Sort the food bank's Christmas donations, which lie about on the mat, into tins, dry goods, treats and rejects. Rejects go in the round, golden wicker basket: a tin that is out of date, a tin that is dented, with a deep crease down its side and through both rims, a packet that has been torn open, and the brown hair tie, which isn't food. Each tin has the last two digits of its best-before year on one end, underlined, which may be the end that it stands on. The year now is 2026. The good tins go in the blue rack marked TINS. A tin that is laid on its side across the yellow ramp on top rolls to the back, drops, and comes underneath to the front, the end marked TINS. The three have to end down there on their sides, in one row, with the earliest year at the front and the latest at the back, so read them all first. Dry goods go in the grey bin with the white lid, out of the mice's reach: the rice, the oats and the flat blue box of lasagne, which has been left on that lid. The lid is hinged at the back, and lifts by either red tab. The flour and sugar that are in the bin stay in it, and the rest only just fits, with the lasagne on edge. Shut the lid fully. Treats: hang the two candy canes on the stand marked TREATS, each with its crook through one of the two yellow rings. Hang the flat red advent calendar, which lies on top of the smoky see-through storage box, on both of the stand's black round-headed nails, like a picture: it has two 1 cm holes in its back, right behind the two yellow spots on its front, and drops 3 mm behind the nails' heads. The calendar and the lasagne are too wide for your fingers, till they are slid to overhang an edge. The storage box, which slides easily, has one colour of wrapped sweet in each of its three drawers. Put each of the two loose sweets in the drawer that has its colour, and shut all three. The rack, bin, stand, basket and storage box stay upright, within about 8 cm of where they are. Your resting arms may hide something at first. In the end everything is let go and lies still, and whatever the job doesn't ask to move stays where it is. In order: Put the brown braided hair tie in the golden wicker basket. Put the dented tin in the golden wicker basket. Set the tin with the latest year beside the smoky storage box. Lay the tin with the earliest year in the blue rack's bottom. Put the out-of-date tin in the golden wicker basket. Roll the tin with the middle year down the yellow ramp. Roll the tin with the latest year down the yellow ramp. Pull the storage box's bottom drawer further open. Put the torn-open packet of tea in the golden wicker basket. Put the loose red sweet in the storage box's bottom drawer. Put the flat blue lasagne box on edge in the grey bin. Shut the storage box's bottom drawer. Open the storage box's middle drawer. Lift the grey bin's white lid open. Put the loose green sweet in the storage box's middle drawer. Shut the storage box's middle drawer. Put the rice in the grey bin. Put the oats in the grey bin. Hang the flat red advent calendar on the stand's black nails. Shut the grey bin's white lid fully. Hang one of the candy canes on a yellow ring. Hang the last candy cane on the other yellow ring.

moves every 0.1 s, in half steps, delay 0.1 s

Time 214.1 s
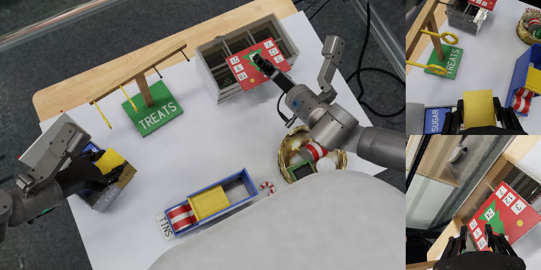C575 R535712353458547577568573493028e624643266 L453700289553569549577484439045e411633180

R505502485500510513500 L447500482
R508502481502512515500e491516460 L447512482496498499490
R511498478504518522500e487522446 L444518477497500495490
R511506476502516520500 L441520480
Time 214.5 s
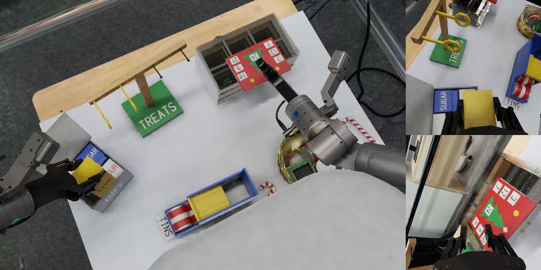C575 R536712350460541582558581488028e622646259 L442701285555569547577480439045e410628178

R513510477502518521500 L469512491
R513510477504522528500 L492502498
R513524471503524530500
R514532475503526530500
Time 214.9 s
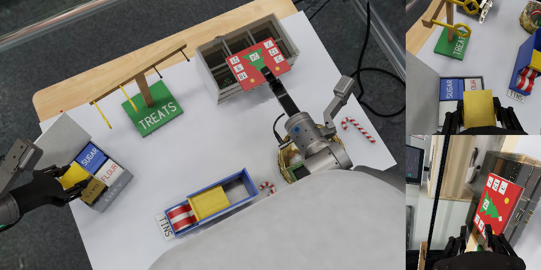C575 R538713345464531588540590484028e618650248 L437703283555569547577479440045e409627177

R512538481502524528500
R510538486501520523500
R507534492500516519500
R504526495502514515500
